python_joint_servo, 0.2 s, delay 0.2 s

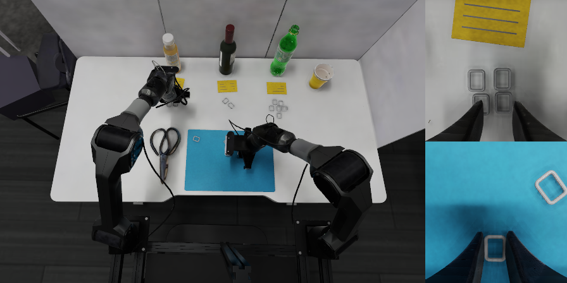R joints 36 117 -64 15 36 -65, 282 -61 15, -2 24 -97, 100 -4 -3, 18. L joints -16 129 -97 6 47 -18, 484 200 45, 25 0 -97, -1 -100 0, 25. Camera 40 47 912, 30 -1 -95, 2 -100 1
right.servo_j([0.624, 2.045, -1.116, 0.268, 0.621, -1.136])
right.gripper.move(0.018)
left.servo_j([-0.284, 2.248, -1.687, 0.107, 0.825, -0.309])
left.gripper.move(0.025)

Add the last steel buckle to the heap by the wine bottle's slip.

right.servo_j([0.619, 2.016, -1.132, 0.248, 0.655, -1.112])
right.gripper.move(0.010)
left.servo_j([-0.120, 1.975, -1.273, 0.050, 0.693, -0.119])
left.gripper.move(0.035)
